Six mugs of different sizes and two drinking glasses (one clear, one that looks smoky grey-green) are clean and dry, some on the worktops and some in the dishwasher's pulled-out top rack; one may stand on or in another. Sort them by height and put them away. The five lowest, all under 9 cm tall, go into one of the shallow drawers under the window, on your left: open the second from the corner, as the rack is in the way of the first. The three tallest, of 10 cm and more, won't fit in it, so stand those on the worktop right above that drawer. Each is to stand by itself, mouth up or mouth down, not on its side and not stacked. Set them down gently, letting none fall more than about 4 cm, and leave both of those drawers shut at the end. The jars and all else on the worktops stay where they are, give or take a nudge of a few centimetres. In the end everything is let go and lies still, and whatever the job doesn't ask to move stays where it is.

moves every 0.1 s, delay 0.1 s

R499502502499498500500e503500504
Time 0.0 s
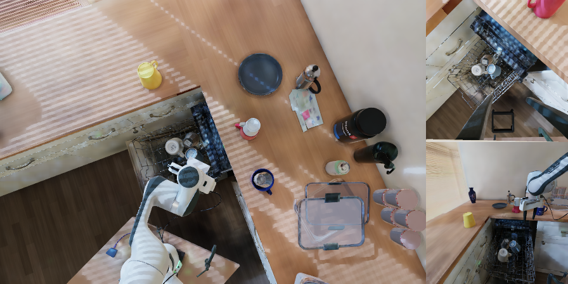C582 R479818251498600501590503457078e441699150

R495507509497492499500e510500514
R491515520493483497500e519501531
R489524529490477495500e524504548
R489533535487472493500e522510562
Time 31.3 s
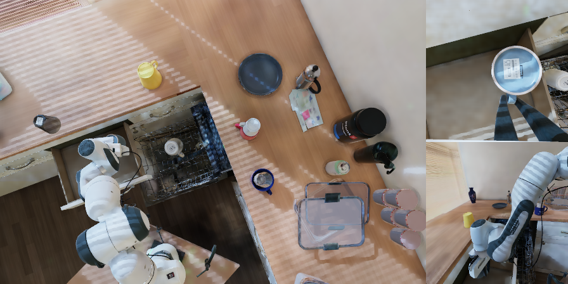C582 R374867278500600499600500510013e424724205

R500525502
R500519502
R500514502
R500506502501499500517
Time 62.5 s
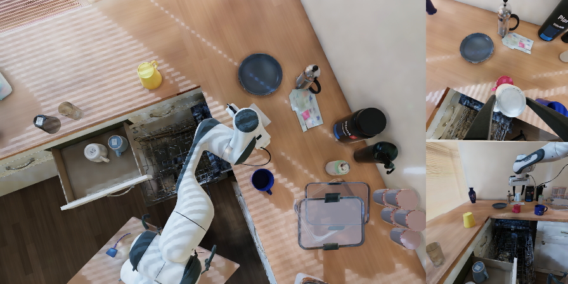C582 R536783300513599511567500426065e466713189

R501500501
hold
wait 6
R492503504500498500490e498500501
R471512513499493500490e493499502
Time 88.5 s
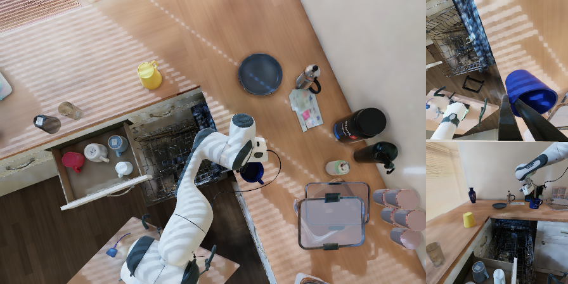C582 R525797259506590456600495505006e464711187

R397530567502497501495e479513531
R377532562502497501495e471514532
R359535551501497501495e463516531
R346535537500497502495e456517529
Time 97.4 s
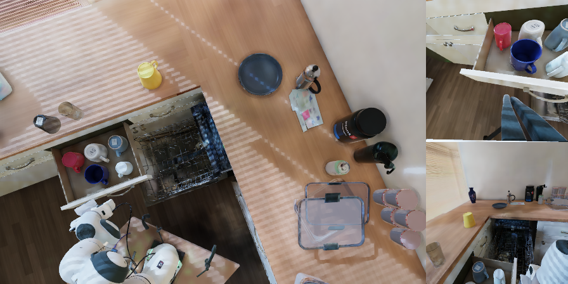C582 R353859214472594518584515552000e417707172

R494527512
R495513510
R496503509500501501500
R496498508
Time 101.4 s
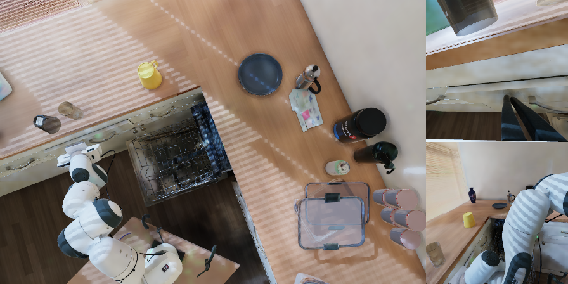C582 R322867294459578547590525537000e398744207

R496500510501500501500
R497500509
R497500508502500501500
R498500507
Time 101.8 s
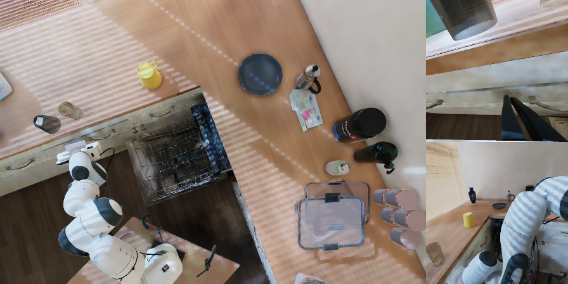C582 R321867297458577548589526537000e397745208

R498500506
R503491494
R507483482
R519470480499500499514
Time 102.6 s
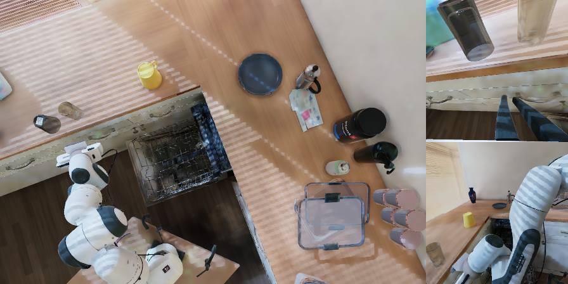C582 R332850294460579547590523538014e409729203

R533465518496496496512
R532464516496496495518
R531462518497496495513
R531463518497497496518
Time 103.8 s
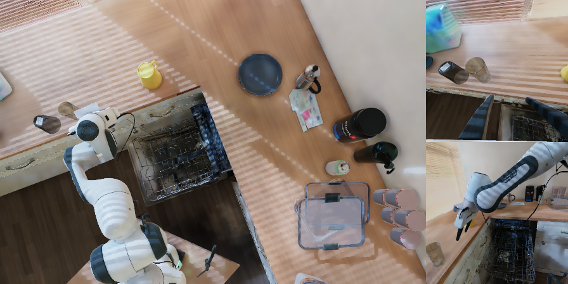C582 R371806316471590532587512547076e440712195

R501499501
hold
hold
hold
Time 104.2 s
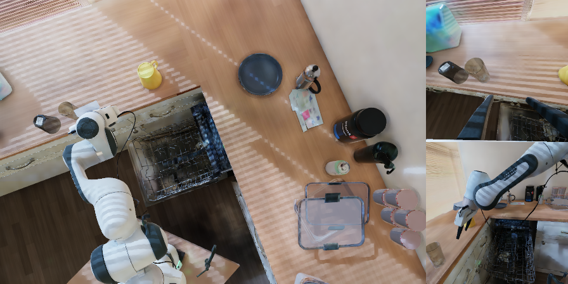C582 R372805317471591531587512548077e441712195

R502500502e501500501
R506502504e502501502
R513504508499499501500e503503505
R519506511498498502500e504505508
R524507515497497502500e506507510
R528507516497497502500e507508512
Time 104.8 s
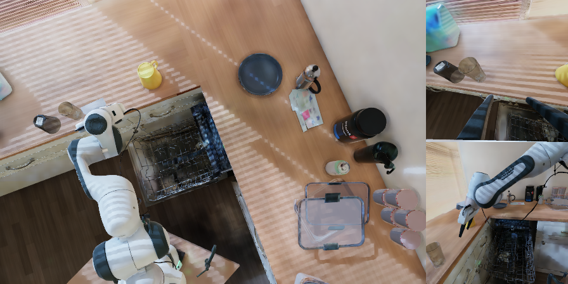C582 R378807320469591529586513549077e442714197

R531508517496496503500e508509513
R534510517497496505500e509510514
R536510518498495506500e510512514
R538510518499494506500e511513515
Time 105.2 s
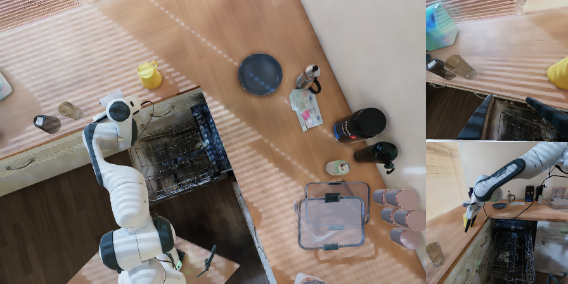C582 R392811327464590524583520552077e446717202

R539508518499493507500e511514515
R540506519501493508500e512515515
R540506518503492509500e513516515
R539505518505492509500e513516514
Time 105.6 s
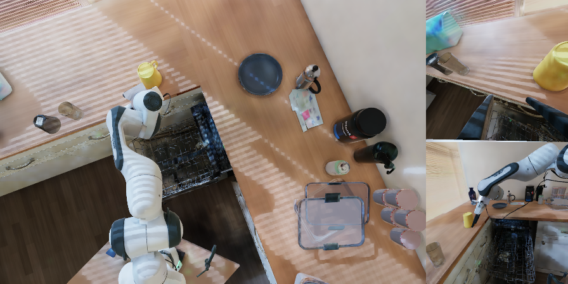C582 R409814334453586520575527560077e451723207

R539503518507492510500e513517514
R539501518509493510500e513517513
R538499517510493509500e513517511
R536497516512493508500e513517511
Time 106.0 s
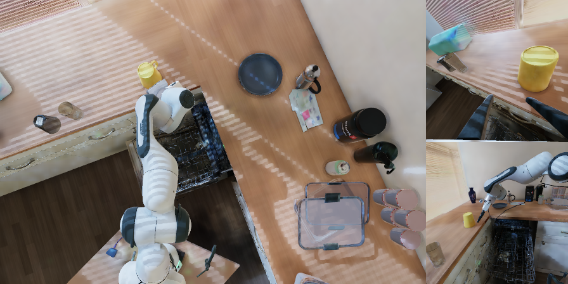C582 R426816341439576523564529571077e457729212

R534495516513493507500e513517510
R534495515514494507500e512517509
R532493514514494506500e512517509
R529492512514495505500e510515507
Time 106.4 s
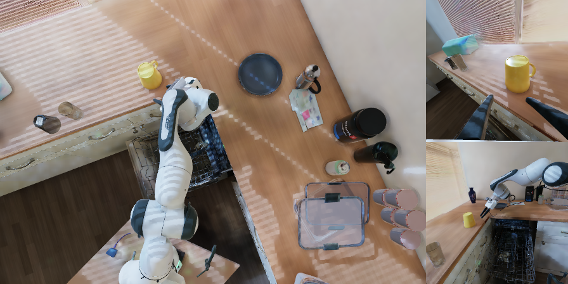C582 R439814347431566530556522580077e461735215

R526492511513496503500e509514506
R524493509512496503500e508512505
R520494508511496502500e508512505
R516495506509497502500e506510504
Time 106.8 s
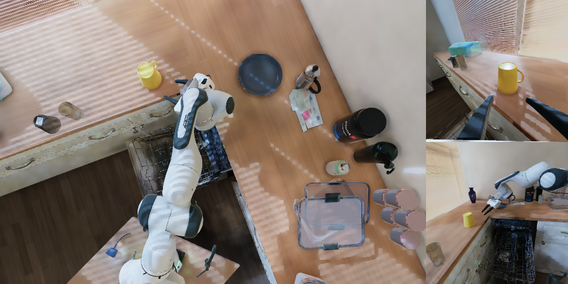C582 R452810352425554538549507587077e466740217

R511496505506499501500e504506502
R505498503504499500500e501503501
R501500502e500502501
hold
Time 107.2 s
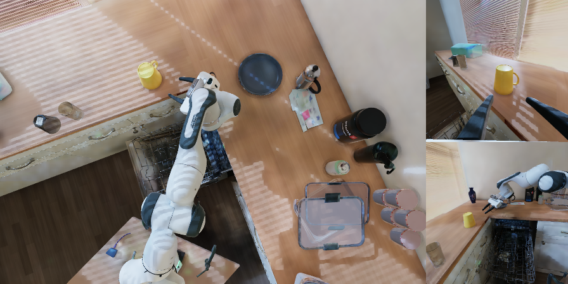C582 R456809353423550540547500588077e467742218

hold
hold
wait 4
R492505504
R484511509
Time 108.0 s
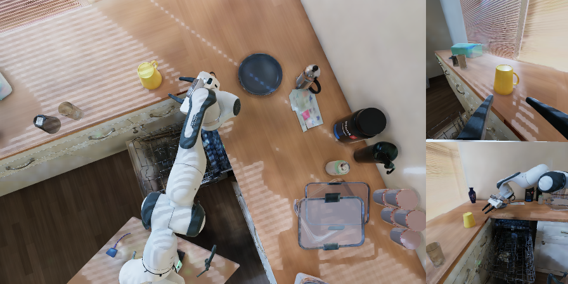C582 R455809353423550540547500589077e467743219

R479515513
R480514513
R482512512
R481512512
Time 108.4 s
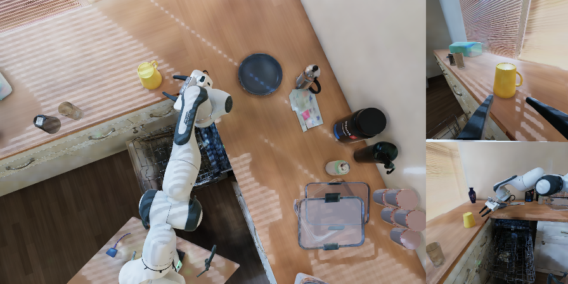C582 R447815358423550540546500589077e464747222

R480514513
R480513513
R482512512499501501500
R482513512
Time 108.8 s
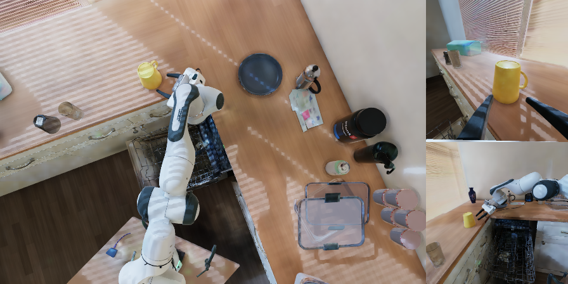C582 R438821362423550540546500589077e461753225

R483512511
R484511511
R489507508
R492506507
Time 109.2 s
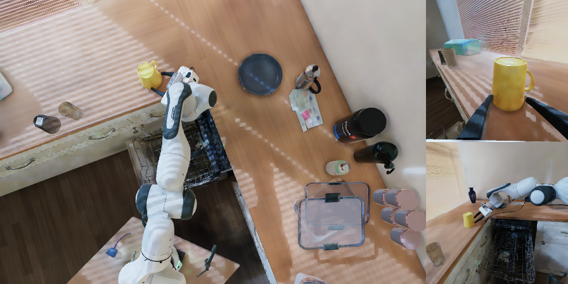C582 R431826366423550540547501588077e458759228

R493502504
R491501504500499500500
R490500503
R491500502500498499500
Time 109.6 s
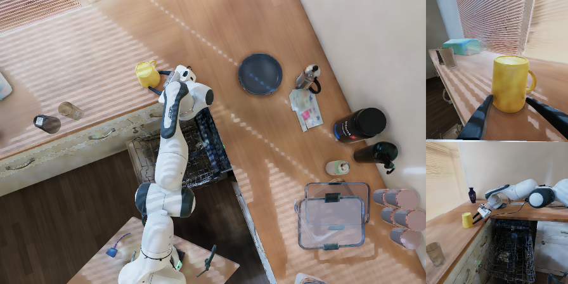C582 R428827368423550540546501589077e457762229

R490500500500498499500
R488500500500497500500
R485501499500497500500
R484501498500497500500
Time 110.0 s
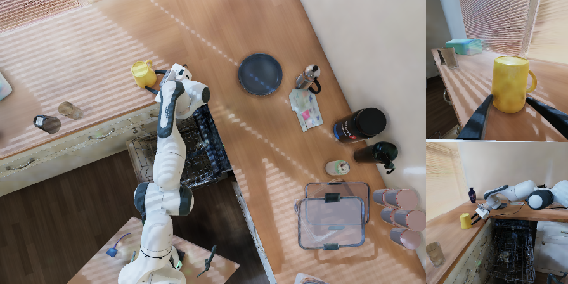C582 R423827368422550537543501590077e455763229

R481500495500497500500
R478500494500496500500
R477501493500495500500
R477501492500495499500
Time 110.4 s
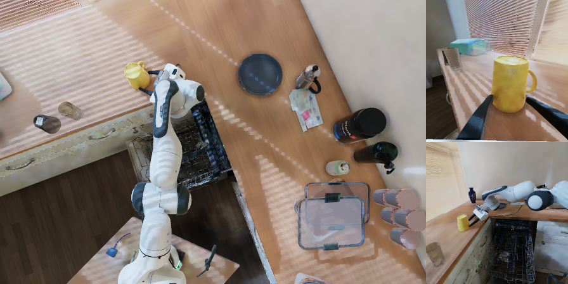C582 R415827367420550533538501592078e453764230

R477501492500496499500
R476500491499496500500
R476500490500495500500
R477500490500495500500
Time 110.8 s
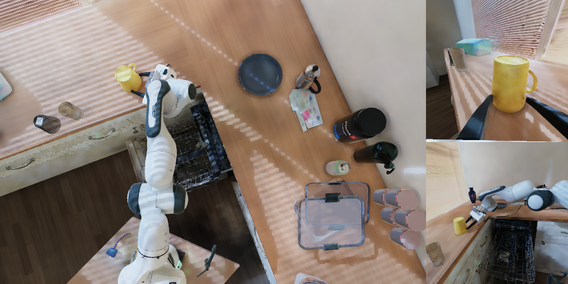C582 R406827364418550528533501594078e450763230

R478500490500496500500
R477500489500495499500
R477500488500495499500
R477500488500495500500
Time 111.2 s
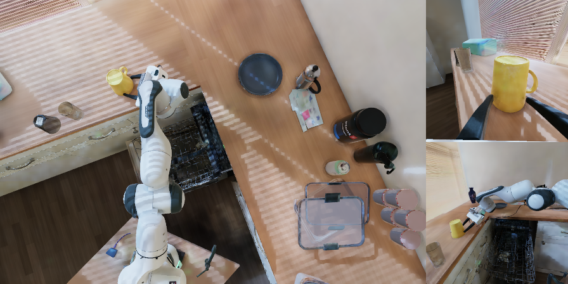C582 R395827359416550522526501597078e447761230

R477500488500496500500
R478500488500496500500
R477500488500495499500
R477500488500495500500
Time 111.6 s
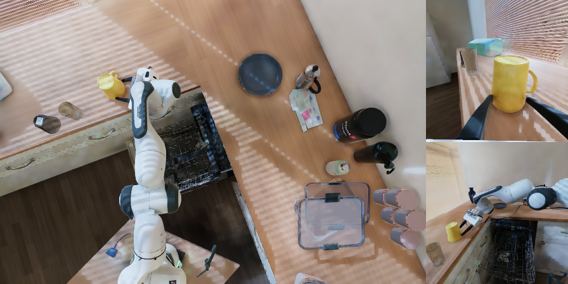C582 R385827355415550516519501598078e443759229

R478500487500495500500
R479501487500495500500
R479500487500496499500
R480500488500496499500
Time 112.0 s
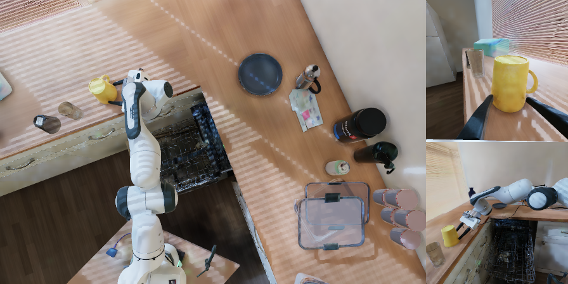C582 R376827350414549510512501599078e441759229

R483500489500497499500
R486500490500497500500
R490500492500497500500
R491500493
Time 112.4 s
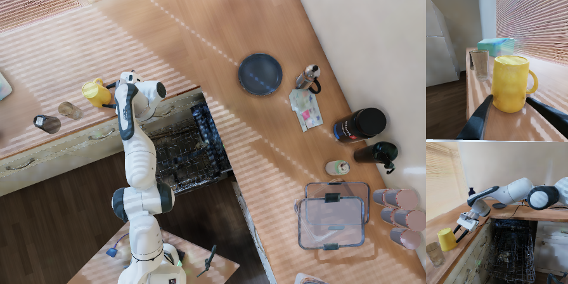C582 R369827346414550507508501600078e438757229

R493500494
R494500495500498500500
R496500496
R497501498
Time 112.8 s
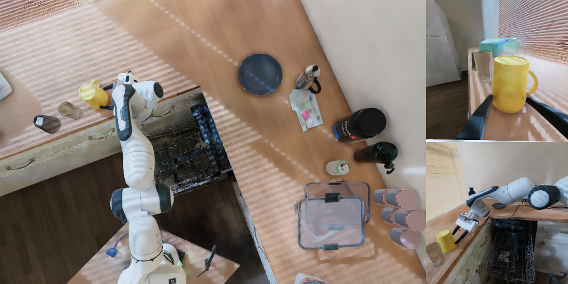C582 R366827344413550505506501600078e437756228

R507496499
R516490498
R525484496
R527481494
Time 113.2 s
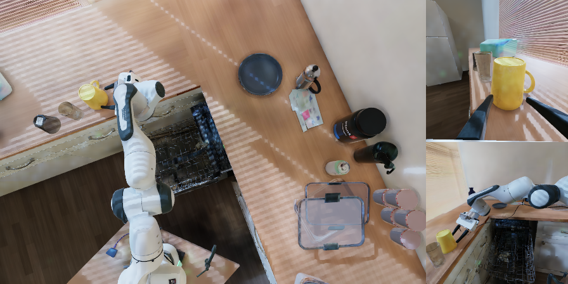C582 R370824344413549504505501600078e439755228

R526476491
R527470488
R524471488
R519478490
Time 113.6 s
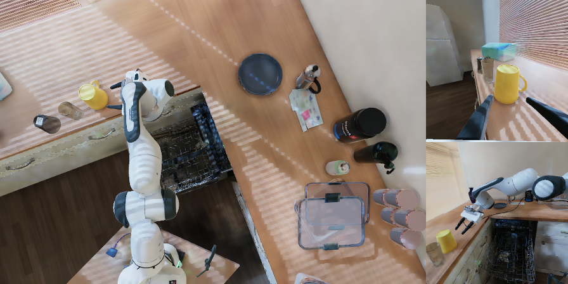C582 R381813341413549504505501600078e444746224

R507493494
R501500497
R499502498
hold
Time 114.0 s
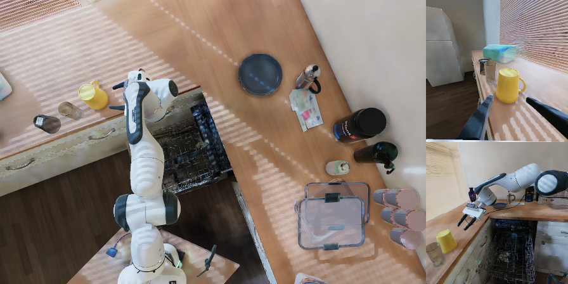C582 R384809340413549504505501600078e445742222

hold
hold
hold
hold
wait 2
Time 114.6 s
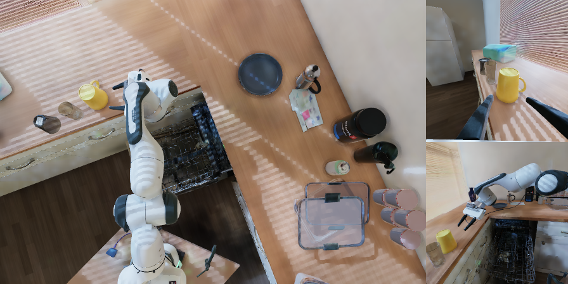C582 R384809339413550504505501600078e445742222

hold
hold
hold
hold
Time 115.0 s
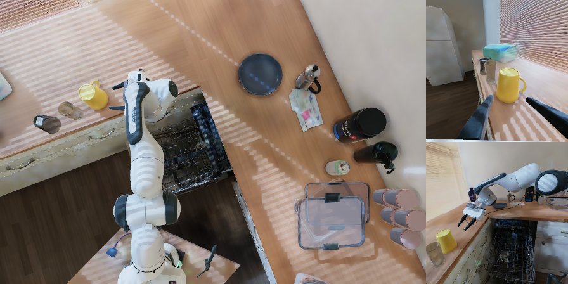C582 R384809339413550504505501600078e445742222

hold
hold
hold
hold
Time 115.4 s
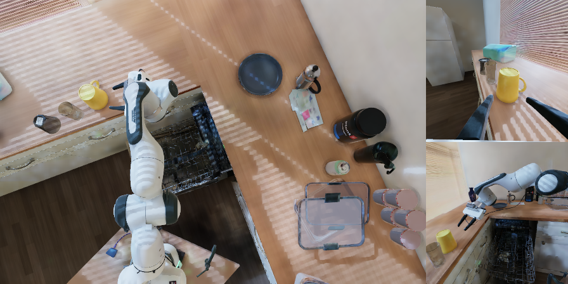C582 R384809339413550504505501600078e445742222

hold
hold
hold
hold
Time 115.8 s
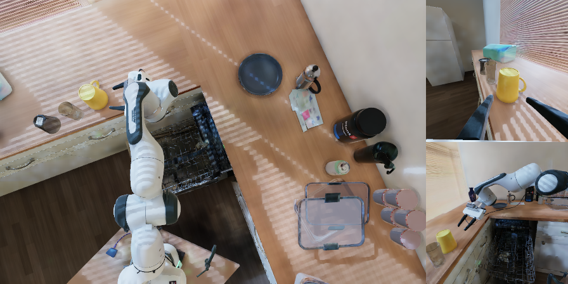C582 R384809339413550504505501600078e445742222

done
